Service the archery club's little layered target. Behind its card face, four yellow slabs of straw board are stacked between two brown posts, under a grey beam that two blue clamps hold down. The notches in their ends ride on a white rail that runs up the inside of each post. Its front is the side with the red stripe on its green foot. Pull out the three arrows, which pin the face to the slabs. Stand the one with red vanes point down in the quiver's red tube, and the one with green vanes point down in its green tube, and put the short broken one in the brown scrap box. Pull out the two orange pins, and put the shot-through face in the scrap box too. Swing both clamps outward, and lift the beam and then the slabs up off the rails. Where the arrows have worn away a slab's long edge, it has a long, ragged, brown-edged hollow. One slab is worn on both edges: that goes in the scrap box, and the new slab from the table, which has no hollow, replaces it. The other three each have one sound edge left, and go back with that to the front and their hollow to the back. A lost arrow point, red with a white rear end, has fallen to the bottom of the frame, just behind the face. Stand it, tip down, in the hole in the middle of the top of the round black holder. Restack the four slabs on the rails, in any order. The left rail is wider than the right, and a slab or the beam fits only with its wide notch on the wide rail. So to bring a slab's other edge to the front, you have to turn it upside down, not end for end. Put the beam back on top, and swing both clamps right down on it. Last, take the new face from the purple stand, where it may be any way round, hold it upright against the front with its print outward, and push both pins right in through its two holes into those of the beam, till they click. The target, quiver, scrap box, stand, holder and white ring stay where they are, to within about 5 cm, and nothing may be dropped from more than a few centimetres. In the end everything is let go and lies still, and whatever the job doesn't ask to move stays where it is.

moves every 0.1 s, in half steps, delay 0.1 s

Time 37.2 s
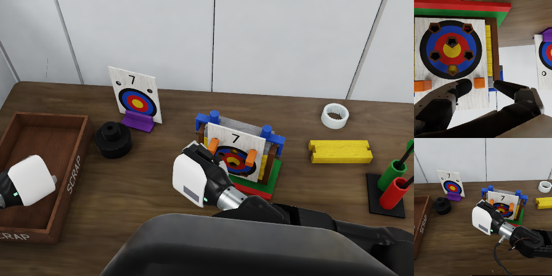C552 R502663368518547587402499520029e582653313 L397689373467578553587504549009e380617288

R509498521
R505496514500498500500e509480511
R503496510e509480511
R503498512
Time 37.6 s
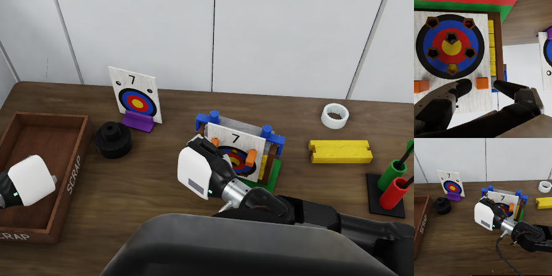C552 R504663372517546587402499520029e584651314 L397689373467578553587504549009e380617288

R503500512
R503502514
R501500510
hold
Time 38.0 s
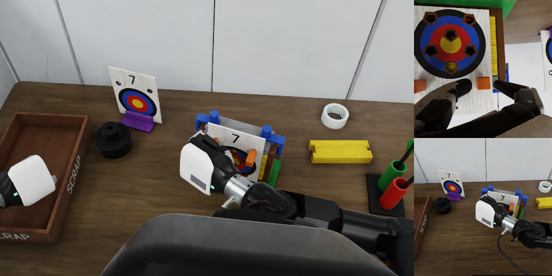C552 R505663374517546587402500519029e585649315 L397689373467578553587504549009e380617288

hold
R496500498
R496500498
hold
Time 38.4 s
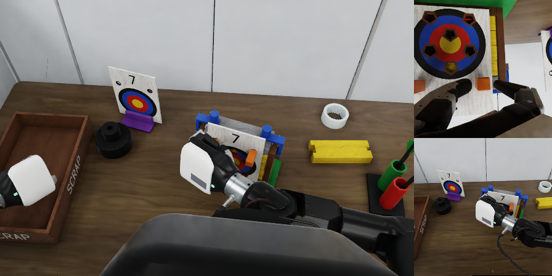C552 R505663375517546587402500519029e585649315 L397689373467578553587504549009e380617288

hold
R498500498500500500473
R500500498500500500473
R500500500500500500490
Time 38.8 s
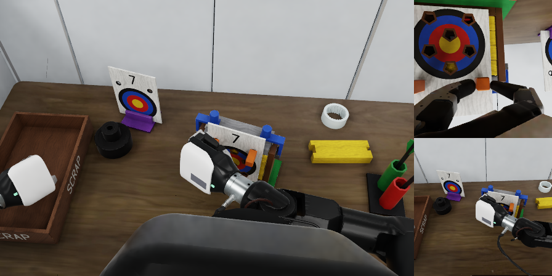C552 R505663375517546587402500519018e585649315 L397689373467578553587504549009e380617288

R500500500500500500495
R500500500500500500495
R500500500500500500495
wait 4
R498500494
R495500488
R495500488
R495502484
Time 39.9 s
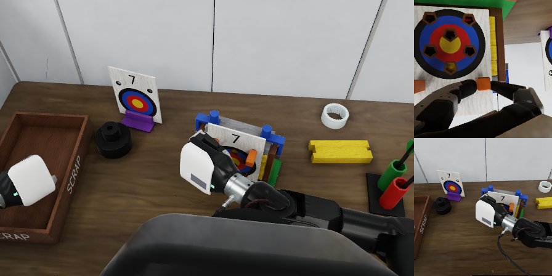C552 R505663374517546587402500519016e585649315 L397689373467578553587504549009e380617288

R493502482
R493502484
R493502484
R495502484
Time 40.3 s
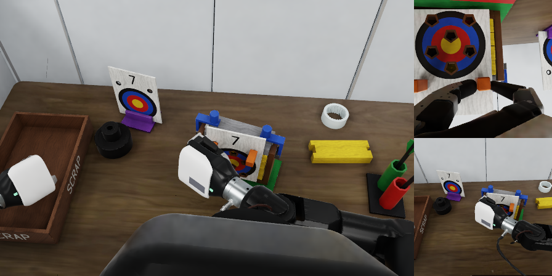C552 R504663372517547587402499520016e585650314 L397689373467578553587504549009e380617288

R495502484
R493502484
R493502484
R493504484
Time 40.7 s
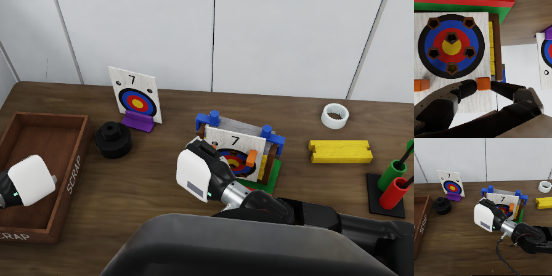C552 R503663370517547587402499520016e584651314 L397689373467578553587504549009e380617288

R495504484
R493504482e498498502
R495502484e498496504
R495502484
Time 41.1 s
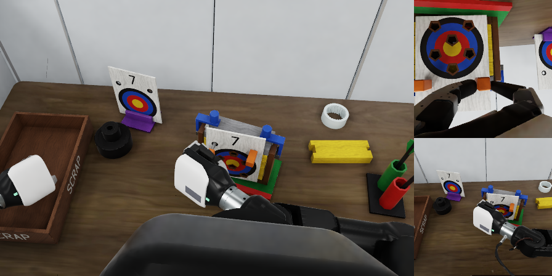C552 R502663367517546587402500519016e584651314 L397689373467578553587504549009e380617288

R495500486
R493500486
R495502490
R498502494
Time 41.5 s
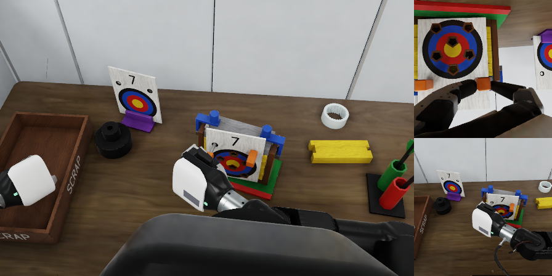C552 R501663365517547587402500519016e583651314 L397689373467578553587504549009e380617288

hold
hold
hold
hold
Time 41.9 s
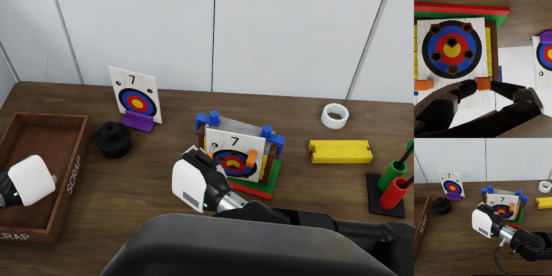C552 R501663365517546587402500519016e583652314 L397689373467578553587504549009e380617288

hold
R495506490 L500500500500500500527
R491512481 L502500500500500498527
R486514463 L500500500500500500516
R483510453 L500500500500500500505
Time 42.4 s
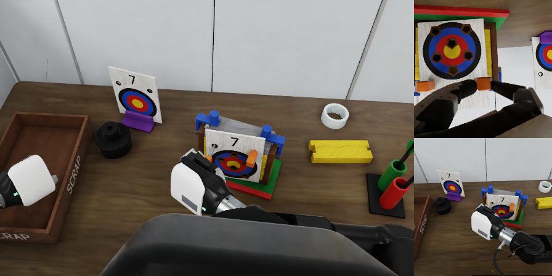C552 R501664363518546587402500520016e583653313 L397689373467578553587504549023e380616287

R511518453496492504490 L500466500
R542528459493486508490 L500434500
R585542473492490506490 L517414491493506490500e484442475
R607548479492494502490 L535408486489514483500e487440477
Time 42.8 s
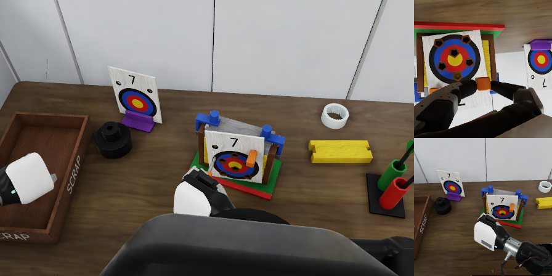C552 R501666355511548587401497514016e586656309 L398686371467579552587505548024e379613287

R615548479494496500490 L554420473484518475500
R615546479494498498490 L564432466482518473500
R617544481 L574440459482514467500
R617542485496500498490 L582440457480512463500
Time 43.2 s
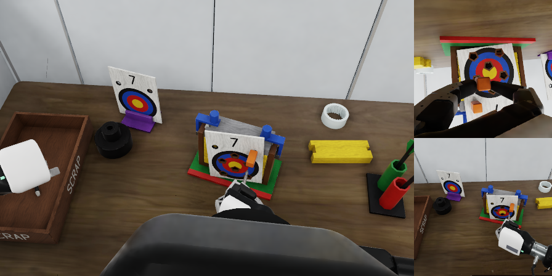C552 R522674351506551586401495510016e608651295 L408671365488590543592494539024e377603283

R619542505500500496490e567476418 L587444455477510457500
R620542523504500492490e552482425 L592444456477508453500
R616542537506502492490 L598448458475502449500
R611544543506504492490 L600450460471500448500
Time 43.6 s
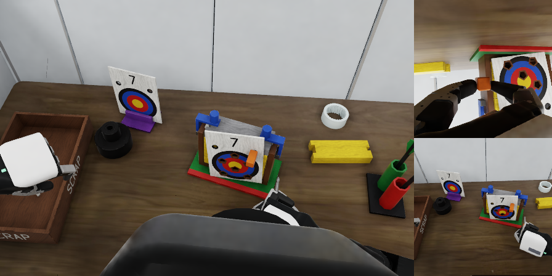C552 R539680350503550586400496506016e619647283 L423663358514594530589475537024e377599282

R576552531504504496490 L600456466467498448500e505494516
R543560519e484544467 L598460472465496448500e507500524
R516556505e476556465 L597462478463496452500
R506550500 L597464482459496452500
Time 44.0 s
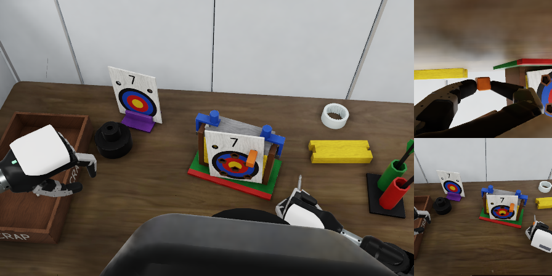C552 R554690357506547588400500507016e620648277 L443652352551585509571452551024e378599284

R506530500 L592466490455496455500
R506512502 L588466495453498457500
R504502502e491522479 L584466503453498459500
R504502502e488524475 L585466509454498461500
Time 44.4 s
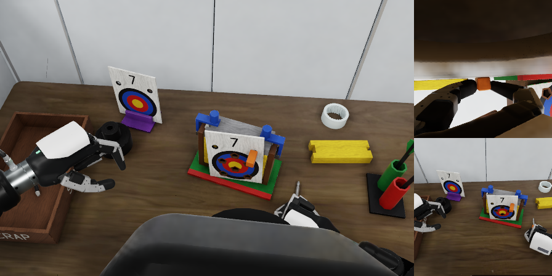C552 R554695356506547588400500507016e618653274 L459647351576564489552451570024e380603290

R504502500 L587468521450496463500e525544545
R504502500 L590472529448496465500e529552546
L595474540450492471500
L599482550453488477500
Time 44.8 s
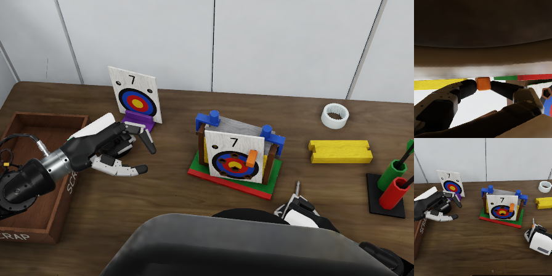C552 R554695356506547588400499508016e616656272 L474642356590536476536469588024e385609299

Re489518483 L606492558464484494500
Re489520483 L608498562472484508500
L604506560487484521500e586496589
L602512560500484532500e598482590
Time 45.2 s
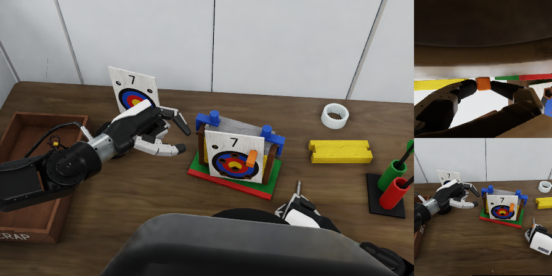C552 R555695356507547588400499508016e616658270 L489643366594527480523491597024e395613311

L585514549510488535500
L572512538516492535500
L558512529520494535500
Re491512489 L550514527520496535500e591422551
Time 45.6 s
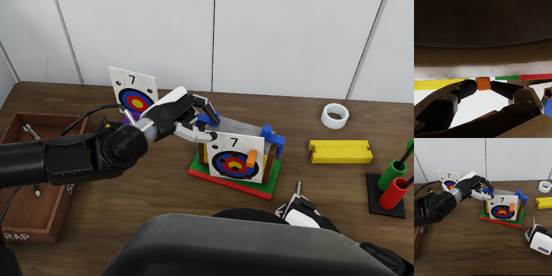C552 R555695356507547588400499508016e615658270 L503646377587548491514492599024e411610326

Re491512491 L533508512513500523500
L516498505509502509500
L506498500
hold
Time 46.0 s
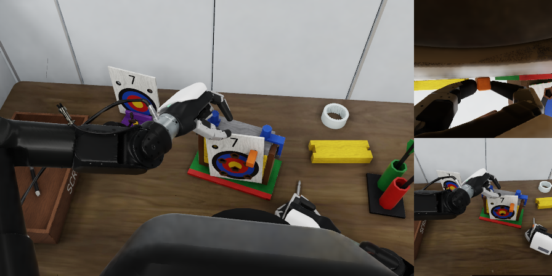C552 R555695356507547588400499508016e614660269 L510648380580560497515485598024e422601332

hold
hold
R500500500500498498525 L498520498498496502500
R500500500500498498525 L498542492496494502500
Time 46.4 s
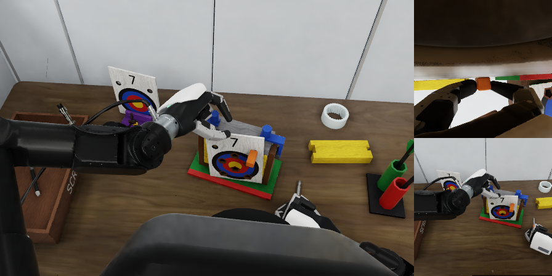C552 R555695356507547588400499508016e614660268 L510648380580561498514484598024e422601332

R500500500500500500515 L497552490496496502500
R500496502502500500505 L501552490e521504509
R500466502 L502530496e523482509
R500438502 L500512500
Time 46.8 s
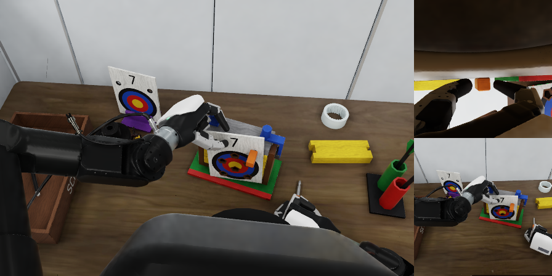C552 R555695356506548588400500507029e615659269 L509656379579561499512486598024e424604333

R500438504
R483440509502502502500 Le516472505
R458446509498506504500 Le520466507
R450446507498506504500
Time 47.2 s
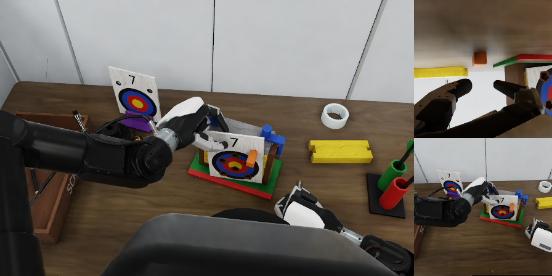C552 R554687356507548587400500508029e617656269 L509657379579561499511487598024e426601334

R438446504500504506500
R434450504
R434454502500502504500 Le522468505
R432452500 Le524464507
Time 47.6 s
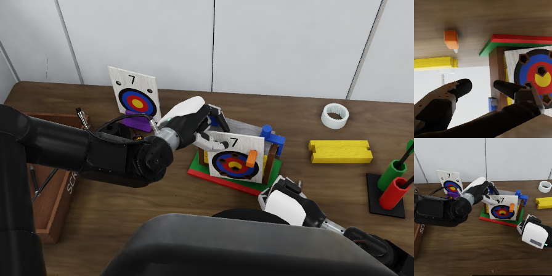C552 R543678357510550586401498513029e613658275 L509657379579561499512486598024e428598334

R432456498502502502500e473498558
R434458496e476490562
R454470497
R464470502504500500500
